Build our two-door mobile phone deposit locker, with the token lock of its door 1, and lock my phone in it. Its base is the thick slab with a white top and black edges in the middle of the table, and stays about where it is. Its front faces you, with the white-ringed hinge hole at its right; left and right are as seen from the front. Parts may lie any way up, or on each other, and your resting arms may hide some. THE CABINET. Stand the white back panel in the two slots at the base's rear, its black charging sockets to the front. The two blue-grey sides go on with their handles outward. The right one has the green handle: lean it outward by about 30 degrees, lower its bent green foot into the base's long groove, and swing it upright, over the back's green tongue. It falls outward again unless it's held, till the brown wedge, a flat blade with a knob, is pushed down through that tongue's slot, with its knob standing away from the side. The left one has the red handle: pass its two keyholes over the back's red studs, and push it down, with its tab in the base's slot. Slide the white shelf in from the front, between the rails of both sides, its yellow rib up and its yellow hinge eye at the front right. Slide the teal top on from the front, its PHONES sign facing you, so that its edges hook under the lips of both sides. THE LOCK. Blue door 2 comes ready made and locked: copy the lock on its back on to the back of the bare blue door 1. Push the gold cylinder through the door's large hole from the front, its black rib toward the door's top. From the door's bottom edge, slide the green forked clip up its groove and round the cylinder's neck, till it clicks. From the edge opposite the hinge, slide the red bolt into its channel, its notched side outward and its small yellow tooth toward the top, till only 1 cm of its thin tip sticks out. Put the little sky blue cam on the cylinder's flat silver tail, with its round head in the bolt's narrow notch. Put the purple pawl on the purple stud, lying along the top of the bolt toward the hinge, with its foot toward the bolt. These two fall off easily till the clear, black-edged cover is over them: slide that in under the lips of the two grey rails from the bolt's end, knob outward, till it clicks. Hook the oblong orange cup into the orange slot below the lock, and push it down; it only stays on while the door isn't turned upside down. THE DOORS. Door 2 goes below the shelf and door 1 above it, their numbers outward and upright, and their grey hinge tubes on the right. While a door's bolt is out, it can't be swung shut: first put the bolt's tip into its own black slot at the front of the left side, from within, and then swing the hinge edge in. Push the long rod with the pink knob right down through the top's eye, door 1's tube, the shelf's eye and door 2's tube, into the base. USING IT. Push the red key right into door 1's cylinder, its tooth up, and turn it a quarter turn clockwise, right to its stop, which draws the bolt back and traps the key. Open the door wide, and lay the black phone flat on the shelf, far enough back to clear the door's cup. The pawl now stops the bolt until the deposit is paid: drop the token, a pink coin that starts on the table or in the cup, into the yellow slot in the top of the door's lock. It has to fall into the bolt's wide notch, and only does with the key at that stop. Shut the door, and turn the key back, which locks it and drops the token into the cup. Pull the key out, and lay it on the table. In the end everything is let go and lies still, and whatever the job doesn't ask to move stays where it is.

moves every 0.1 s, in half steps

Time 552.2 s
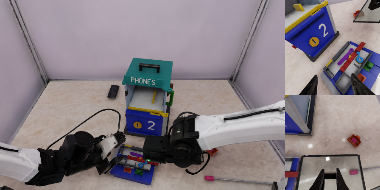C541 R535640339525577559597482483020 L479643344564548560554527420060

R437496497526512523490
R430502493528512522490
R442496494525508519490
R453494500522508518490
R463486506519508517490
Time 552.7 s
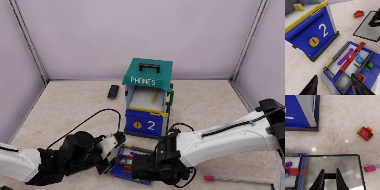C541 R527648335524573564597488478020 L479643344564548560554527420060

R466488507518506516490
R467490505516504515490
R471480505513502514490
R477476508512502512490
R483476510513500509490
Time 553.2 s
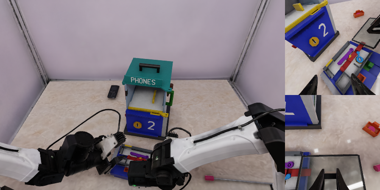C541 R524653335522573565597492476020 L479643344564549560553527420060

R485480509512500507490
R488484508511500506490
R493486508511500506490
R494488507511500504490
R497484508511500504490
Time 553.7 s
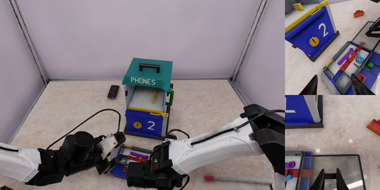C541 R523655335521573565597494476020 L479643344564549560553527420060

R499480507510500502490
R499476507510500502490
R501476506509500500490
R501476506509500500490
R501476506509500500490
R501476506509500500490
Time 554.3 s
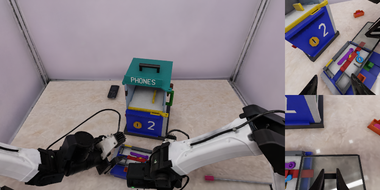C541 R523655335520572567597495476020 L479643344564549560553527420060

R500478504507500501490
R501480502
R500484500
R498486501
R496488500
